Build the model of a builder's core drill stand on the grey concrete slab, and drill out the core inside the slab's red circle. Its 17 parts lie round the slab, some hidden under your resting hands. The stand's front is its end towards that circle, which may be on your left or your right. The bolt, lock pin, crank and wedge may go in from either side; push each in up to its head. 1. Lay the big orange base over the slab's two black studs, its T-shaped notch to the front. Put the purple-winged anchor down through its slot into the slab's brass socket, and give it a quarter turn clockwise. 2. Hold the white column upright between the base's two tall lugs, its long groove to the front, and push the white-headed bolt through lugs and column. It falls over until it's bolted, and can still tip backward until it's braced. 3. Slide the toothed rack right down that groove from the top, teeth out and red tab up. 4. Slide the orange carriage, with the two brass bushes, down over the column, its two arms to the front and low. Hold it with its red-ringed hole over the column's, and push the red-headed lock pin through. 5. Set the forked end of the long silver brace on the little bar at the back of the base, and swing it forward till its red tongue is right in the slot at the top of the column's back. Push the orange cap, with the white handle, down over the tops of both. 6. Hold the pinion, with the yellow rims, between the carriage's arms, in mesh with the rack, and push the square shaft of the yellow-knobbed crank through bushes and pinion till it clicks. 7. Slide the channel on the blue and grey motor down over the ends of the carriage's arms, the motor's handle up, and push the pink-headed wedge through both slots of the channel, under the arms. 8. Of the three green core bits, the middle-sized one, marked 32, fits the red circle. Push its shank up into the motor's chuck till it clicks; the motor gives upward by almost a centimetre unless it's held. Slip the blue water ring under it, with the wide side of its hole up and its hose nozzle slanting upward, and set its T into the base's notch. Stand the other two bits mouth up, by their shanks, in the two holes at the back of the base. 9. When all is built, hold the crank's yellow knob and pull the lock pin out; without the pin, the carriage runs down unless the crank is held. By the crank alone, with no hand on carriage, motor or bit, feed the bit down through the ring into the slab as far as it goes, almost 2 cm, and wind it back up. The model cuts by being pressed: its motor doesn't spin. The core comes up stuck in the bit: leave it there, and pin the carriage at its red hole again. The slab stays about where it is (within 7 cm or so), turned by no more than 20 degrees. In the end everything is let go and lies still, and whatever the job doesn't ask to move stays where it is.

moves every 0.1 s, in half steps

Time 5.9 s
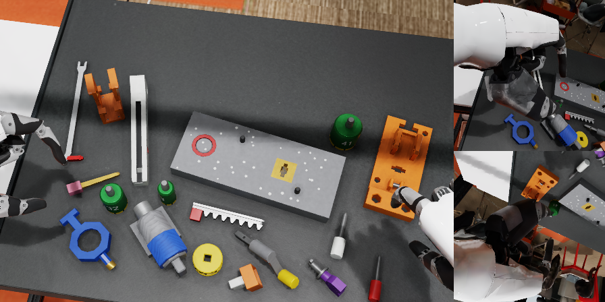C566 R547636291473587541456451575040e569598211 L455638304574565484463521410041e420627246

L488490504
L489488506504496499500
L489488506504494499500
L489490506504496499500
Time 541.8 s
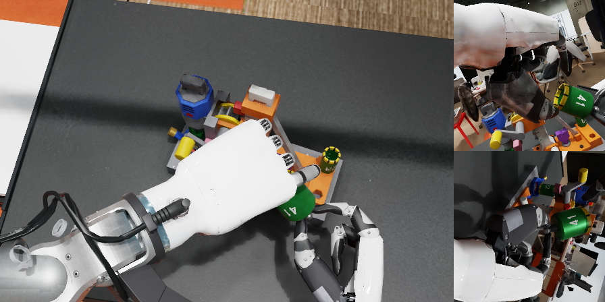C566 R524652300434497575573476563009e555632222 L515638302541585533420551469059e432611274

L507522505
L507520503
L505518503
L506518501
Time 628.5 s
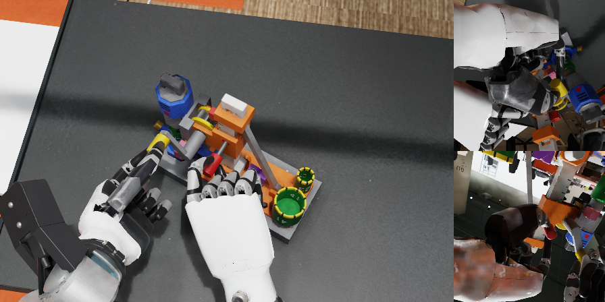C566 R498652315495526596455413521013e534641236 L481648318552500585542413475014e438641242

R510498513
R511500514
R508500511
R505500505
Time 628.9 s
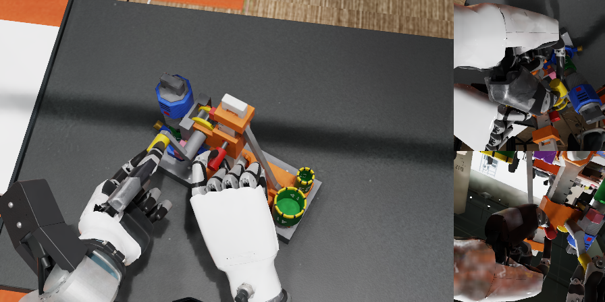C566 R499652317495525597454413520013e534640237 L481648318552500585542413475014e438641242

hold
hold
R505498507
R508498511
R508498509
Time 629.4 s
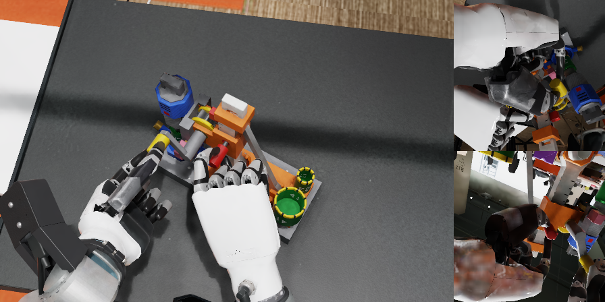C566 R500652318495526597455413521013e534640238 L481648318552500585542413475014e438641242

R508498511
R510500513
R510500513
R507500507
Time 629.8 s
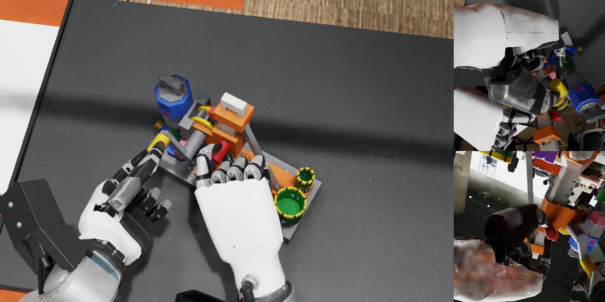C566 R501652319494525597454413520013e534640239 L481648318552500585542413475014e438641242

R507498505
R507498503
R505498503
R504498501
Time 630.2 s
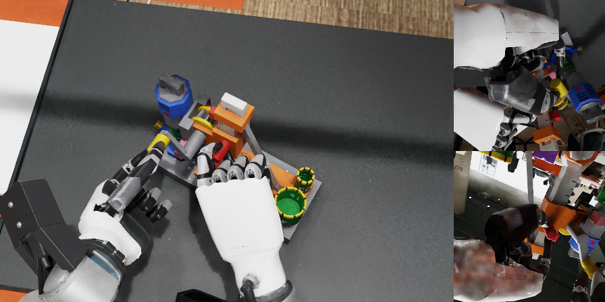C566 R501652319494525597454413520013e534640239 L481648318552500585542413475014e438641242

R504500501
R504498501
R504500501
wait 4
R503500504
R503498504
R505498503
R503498504
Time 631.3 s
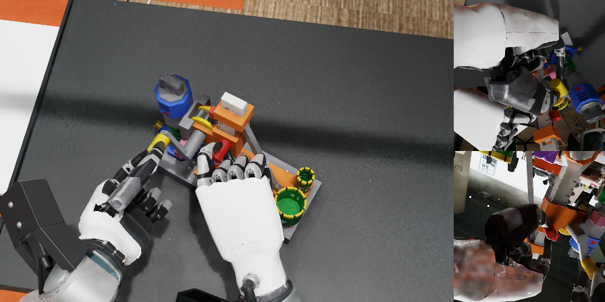C566 R501652319494525597454413520013e534640239 L481648318552500585542413475014e438641242

R501498504
R501498504
R503498504
R503498504
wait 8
L500500500500500500514
L500500500500500500511
L500500500500500500508
hold
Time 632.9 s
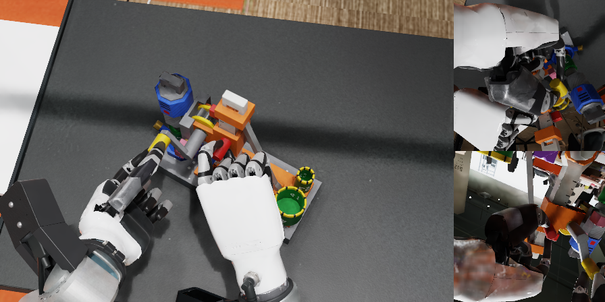C566 R501652320494525597454413520013e534640239 L482648318553500585541413474015e438641242

hold
hold
L497500496500500500521
L495500493500500500521
L485500484500500500512
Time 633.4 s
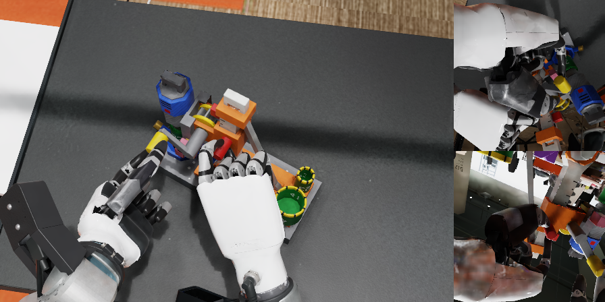C566 R501652320495525597454413520013e534640239 L481648317553500585542413474031e438641241

L478498479
L474494478
L479492481
L481494485
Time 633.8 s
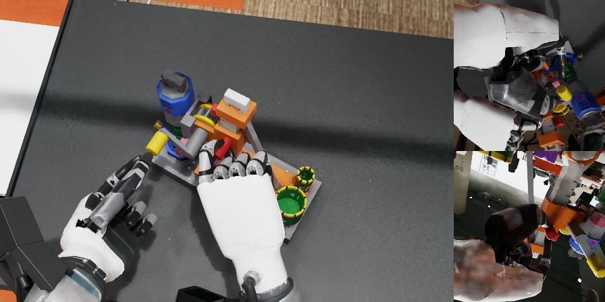C566 R501652320495525597455413520013e534640239 L477647313552500585542413474031e434640237

L488496490
L489498492
L489498492
L486500488
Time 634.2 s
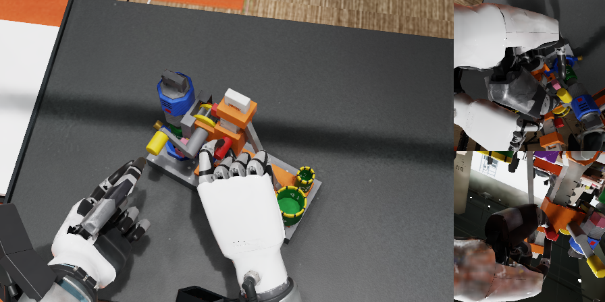C566 R501652320495525597455413520013e534640239 L475647312553500585542413474031e432639235

L486498488
L488498490
L493498495
L496500499
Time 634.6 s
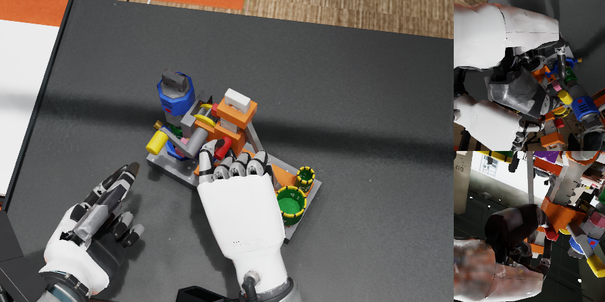C566 R501652320495525597455413520013e534640239 L474646310553500585541413474031e431638233

L496502501
L496502501
L496504499
L498504498
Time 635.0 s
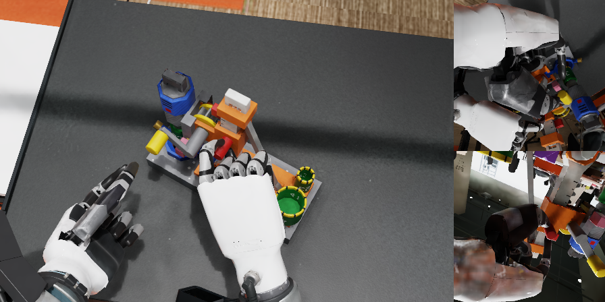C566 R501652320495525597455413520013e534640239 L474646310552500585541413474031e431638233

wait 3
R502500500
R502500502
R502500502
R503500504
